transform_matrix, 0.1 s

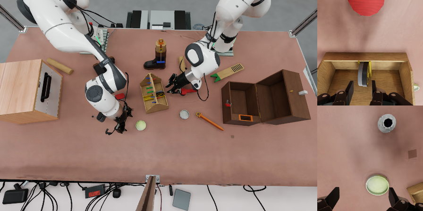R 670 -152 106, 13 18 -98, -96 28 -7, 88. L 436 88 104, 11 -63 -77, 98 22 -4, 35. Camera 836 32 936, -32 -1 -95, -2 100 0
right matrix: -0.260 -0.957 0.128 0.670 -0.943 0.281 0.179 -0.152 -0.208 -0.074 -0.975 0.106; gripper: 0.088
left matrix: -0.193 0.975 0.108 0.436 0.744 0.217 -0.632 0.088 -0.640 -0.042 -0.768 0.104; gripper: 0.035

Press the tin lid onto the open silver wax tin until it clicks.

right matrix: -0.293 -0.953 0.082 0.659 -0.927 0.304 0.220 -0.120 -0.235 -0.011 -0.972 0.085; gripper: 0.089
left matrix: -0.192 0.975 0.108 0.436 0.743 0.217 -0.633 0.088 -0.641 -0.042 -0.767 0.104
